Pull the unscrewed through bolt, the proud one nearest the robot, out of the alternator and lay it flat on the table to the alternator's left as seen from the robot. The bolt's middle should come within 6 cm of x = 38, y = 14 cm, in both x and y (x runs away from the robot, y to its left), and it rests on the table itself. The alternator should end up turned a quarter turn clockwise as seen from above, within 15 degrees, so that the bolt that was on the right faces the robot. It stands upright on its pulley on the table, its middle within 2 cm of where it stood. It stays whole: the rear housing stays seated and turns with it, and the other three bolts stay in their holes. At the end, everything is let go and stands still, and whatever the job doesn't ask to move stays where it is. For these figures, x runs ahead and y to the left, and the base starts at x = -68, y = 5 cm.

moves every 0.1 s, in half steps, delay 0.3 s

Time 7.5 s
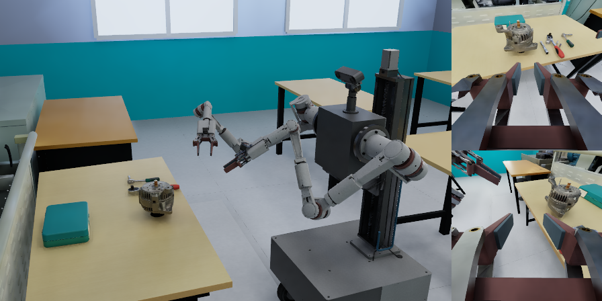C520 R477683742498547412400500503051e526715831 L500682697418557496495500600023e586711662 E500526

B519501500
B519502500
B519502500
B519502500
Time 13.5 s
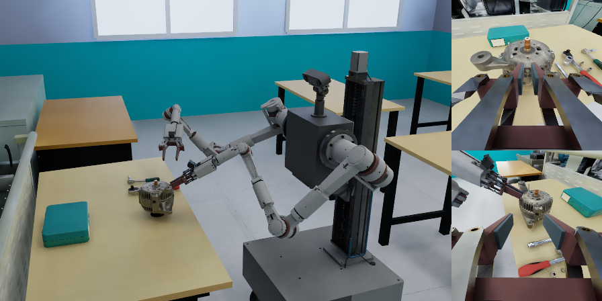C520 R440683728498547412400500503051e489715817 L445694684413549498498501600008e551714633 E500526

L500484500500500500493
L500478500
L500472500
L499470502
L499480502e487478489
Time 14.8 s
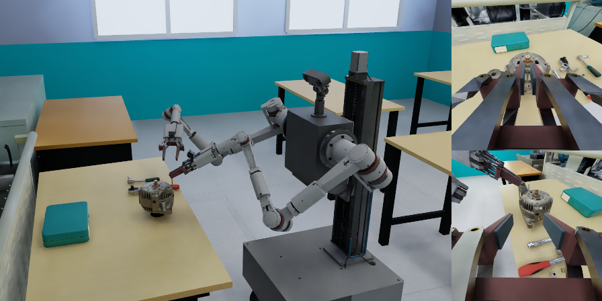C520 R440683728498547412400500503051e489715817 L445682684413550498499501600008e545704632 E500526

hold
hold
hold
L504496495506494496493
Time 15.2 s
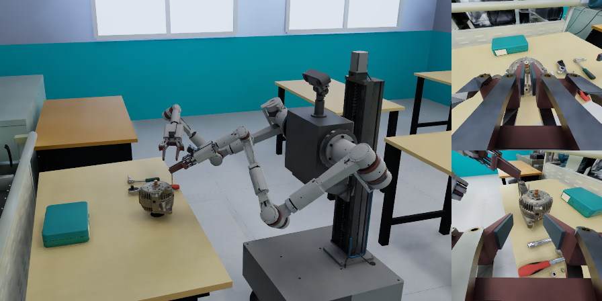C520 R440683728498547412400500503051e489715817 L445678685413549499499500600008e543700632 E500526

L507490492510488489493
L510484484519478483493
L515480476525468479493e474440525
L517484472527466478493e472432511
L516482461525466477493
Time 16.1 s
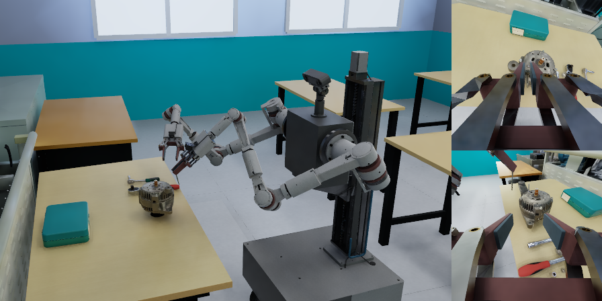C520 R440683728498547412400500503051e489715817 L451675673432572487460478589008e537685639 E500526

L514516443525466477493
L513524445527466478493
L513532447528468476493e497480463
L511538447528468476493e497480450
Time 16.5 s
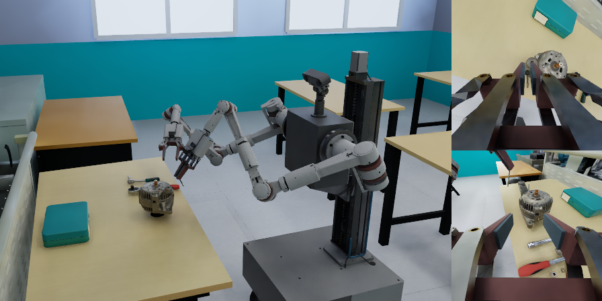C520 R440683728498547412400500503051e489715817 L455678662450586488434472570008e535678637 E500526

L509544446525466477493
L508554450526466475493
L507564458526466475493
L505572462526466475493e506510460
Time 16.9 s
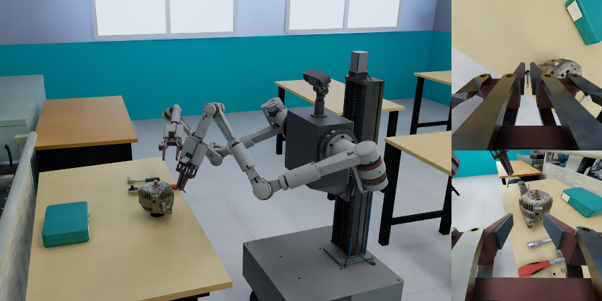C520 R440683728498547412400500503051e489715817 L457686652469595497414473544008e535676632 E500526

L501582468528466476493e507512456
L499588468526466475493
L499584480523472478493
L497576490519476482493
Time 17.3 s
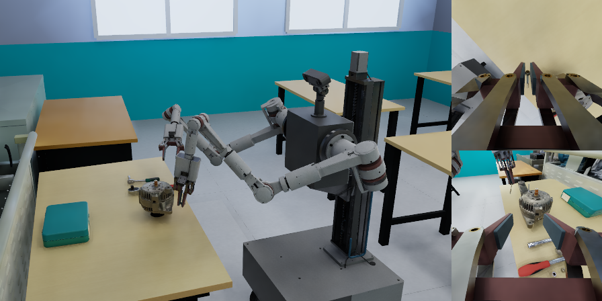C520 R440683728498547412400500503051e489715817 L458701643486598511402484515008e536677628 E500526

L497562497516482486493e506510477
L496546499510486491493e505506474
L499534496504494495493
L501522498
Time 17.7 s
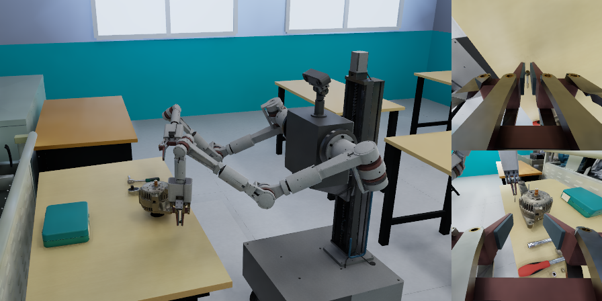C520 R440683728498547412400500503051e489715817 L458716641496597524400496497008e537680625 E500526

L500516500
L500512500
L502506501e504500484
Le502498484
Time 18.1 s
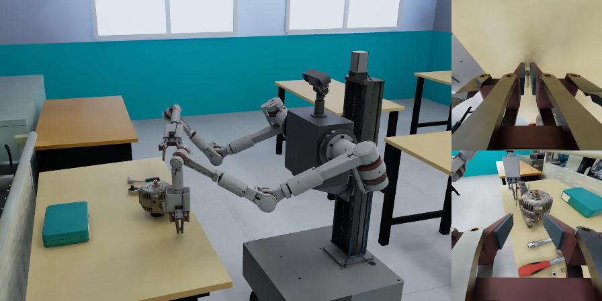C520 R440683728498547412400500503051e489715817 L457723641498596527400500492008e538682621 E500526

L499502496
hold
hold
hold
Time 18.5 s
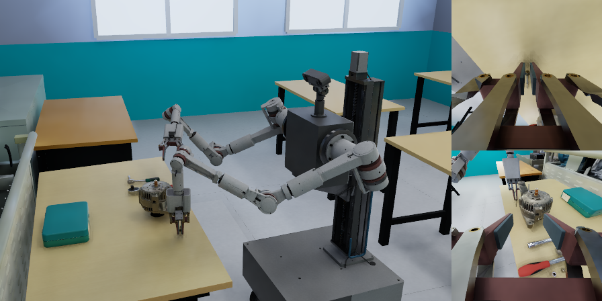C520 R440683728498547412400500503051e489715817 L458723641498596527400500493008e538682620 E500526

hold
R497518490 L500500500500500500518
R494536481502500501500 L500500500500500500518
R491564465504498499500 L503486499500500500514
R489584454506498500500 L503472499
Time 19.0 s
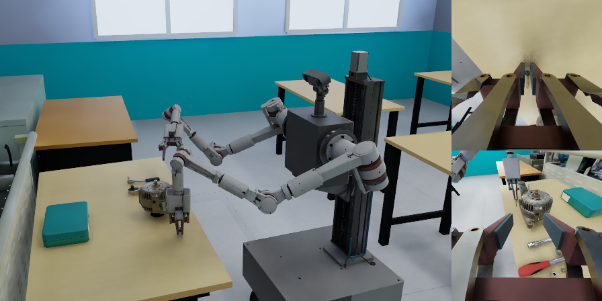C520 R440683727498547412400500502051e490715816 L457723641498596527400500492009e538682620 E500526

R492590446507498498500 L515452493e499482478
R494586440507496498500 L528438487e502484471
R496568445507496498500 L538444478
R501554451506496500500 L547452475
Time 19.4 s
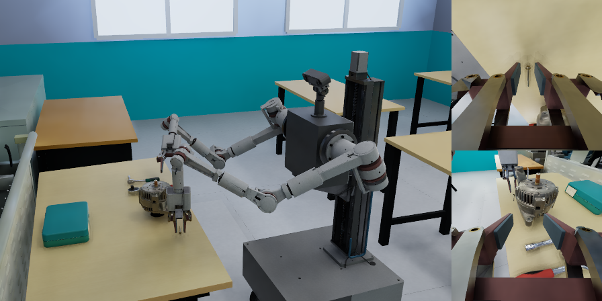C520 R438697719498550413400499501051e493719814 L458720641498596527400500493024e538681619 E500526

R501536462 L545466476
R501522473503498499500 L539478480
R502514482 L528486487
R501508485 L520492490
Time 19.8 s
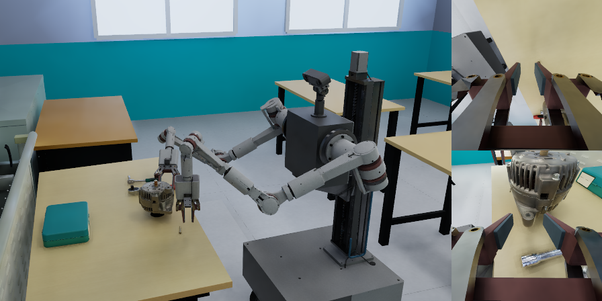C520 R437712707501554416400499498051e495722808 L468707636498596526400499493024e539681613 E500526

R501504492 L510496495
Le502498490
Le502498490
hold
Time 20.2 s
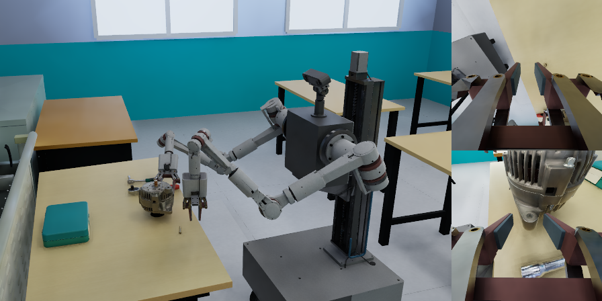C520 R437714704502554416400500498051e496723806 L473705633497596526400499493024e540684611 E500526

hold
hold
R500500500500500500460
R500500500500500500460
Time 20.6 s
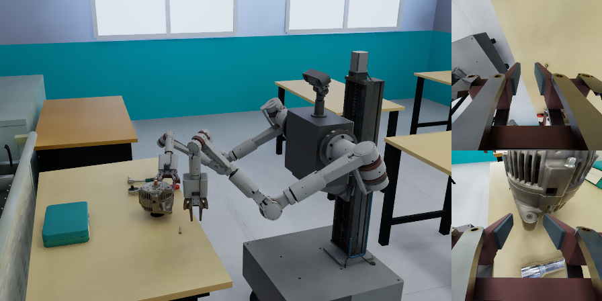C520 R437714704502554416400500498051e496723806 L474705633498596527400500492024e541684610 E500526

R500500500500500500461
R500500500500500500465
R500500500500500500465
R500500500500500500465
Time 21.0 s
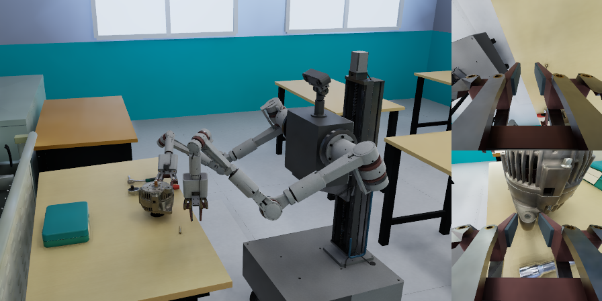C520 R436714704501554416400500499035e496723806 L474705633498596527400500492024e541684610 E500526

R507500498500508500490
R511502498500516500490
R521502495500526500490
R527500491500534500490
R533500486500540500490
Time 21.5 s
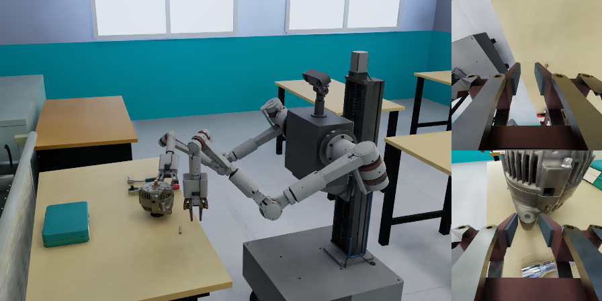C520 R438714704496555416400499504035e499726806 L474705633498596527400500492024e541684610 E500526

R534500483500544500490
R533502478499544502490
R533500474499544502490
R532498471500542500490
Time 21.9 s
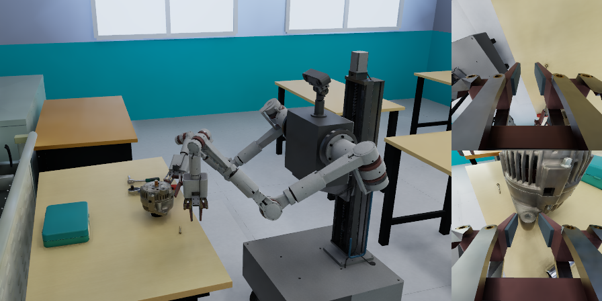C520 R443714702475555421405499530035e507733806 L474705633498596527400500492024e541684610 E500526

R531498469500542500490
R525498466499544502490
R526496463497542501490
R525498460500542500490
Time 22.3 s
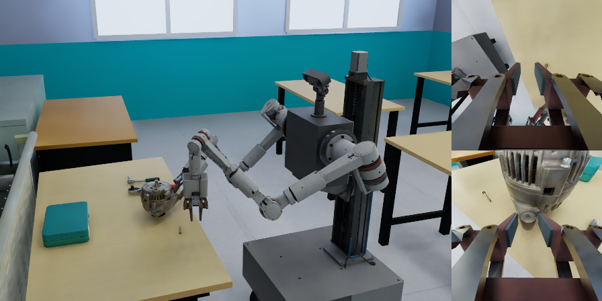C520 R448714697448555434421499562035e517738796 L473705633498596527400500492024e541684610 E500526

R519498460500544500490
R516494455497542501490
R512496455498542499490e505460417
R509498457500544500490e489446419
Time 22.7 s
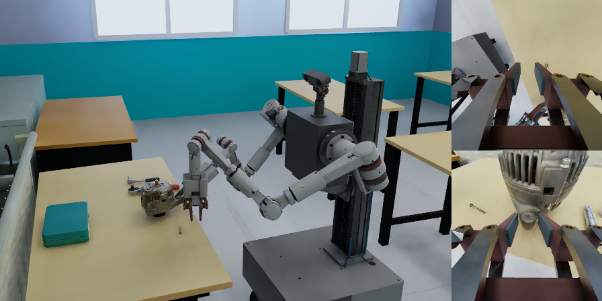C520 R452714691428554456447499585034e525738779 L473705633498596527400500492024e541684610 E500526

R503494456499544502490
R502496458500536500490
R501496467500530500490e486438438
R500496477500522500490e474448461
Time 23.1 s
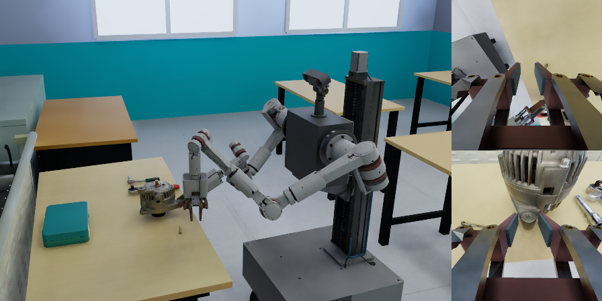C520 R453714683417553483480499598034e526729761 L473705633498596527400500492024e541684610 E500526

R495494483500516500490
R499496491500508500490
R499496496
hold
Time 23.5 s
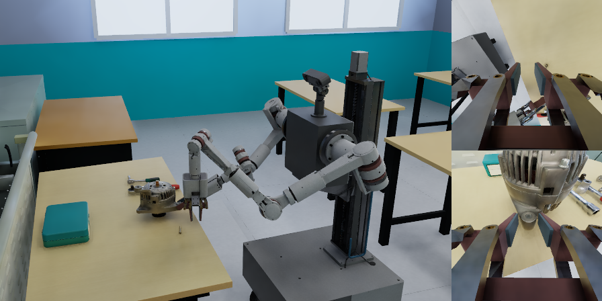C520 R453714678416554502502500600034e525718749 L473705633498596527400500493024e541684610 E500526

hold
R503500499500500500521
R504498499500498500521
R515490499500498500519
R525482501
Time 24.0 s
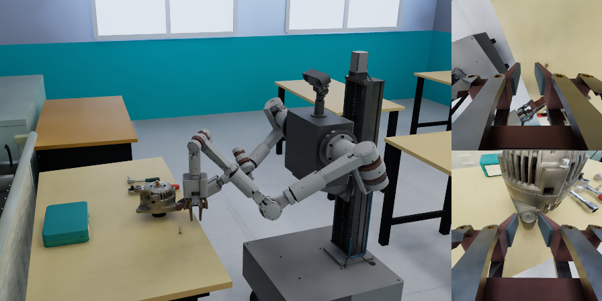C520 R453714677416554504504500600034e524716747 L473705633498596527400500493024e541684610 E500526

R538474505
R545466510
R542470513
R532474516
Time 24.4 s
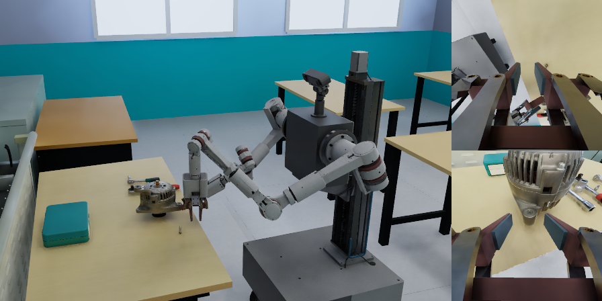C520 R457712677416555503503499600053e523715747 L473705633498596527400500492024e541684610 E500526

R522484516
R512490513
R506496506
hold
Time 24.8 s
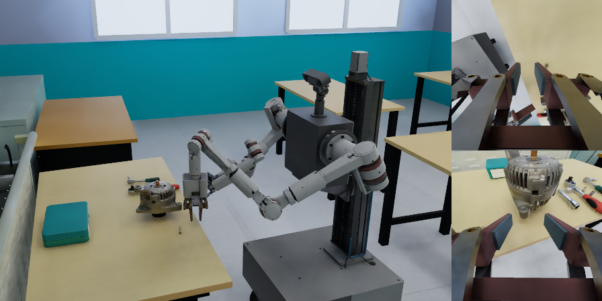C520 R466706680416554503503500600053e521712747 L473705633498596527400500492024e541684610 E500526

hold
hold
hold
hold
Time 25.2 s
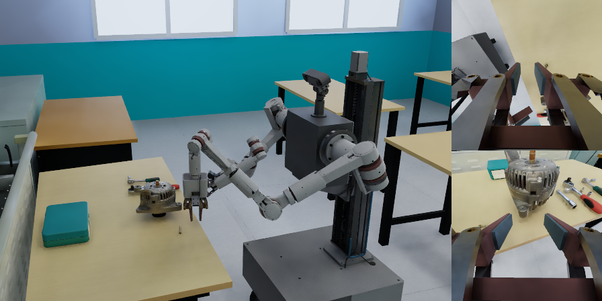C520 R467705680416554502502500600053e521712747 L473705633498596527400500492024e541684610 E500526

hold
hold
hold
hold
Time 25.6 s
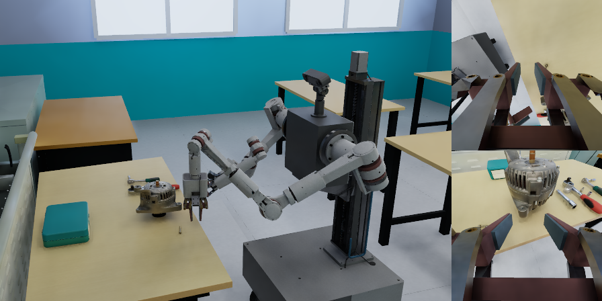C520 R467705680416554502502500600053e521712747 L473705633498596527400500492024e541684610 E500526

hold
hold
hold
hold
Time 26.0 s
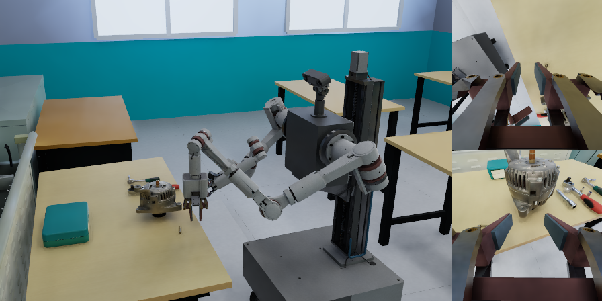C520 R467705680416554502502500600053e521712747 L473705633498596527400500492024e541684610 E500526

done
